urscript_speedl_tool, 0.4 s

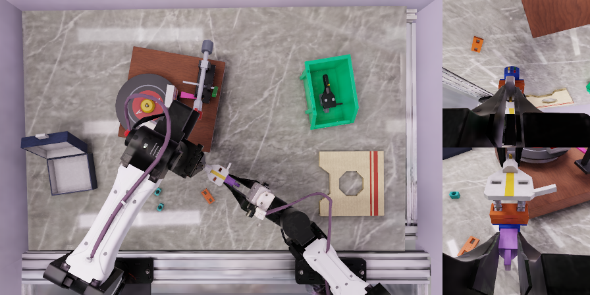R 18 758 -89, -85 12 51, 51 2 86, 20. L -62 712 -40, 12 99 -9, 50 2 87, 10. Camera 856, -1 100 0, 100 1 0

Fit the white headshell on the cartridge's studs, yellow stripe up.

speedl(in_tool([0.000, 0.000, 0.000, 0.00, 0.00, 0.00]), a=5) # right
rq_move(255) # right
speedl(in_tool([-0.003, 0.002, 0.005, 0.00, 0.00, 0.00]), a=5) # left
rq_move(255) # left
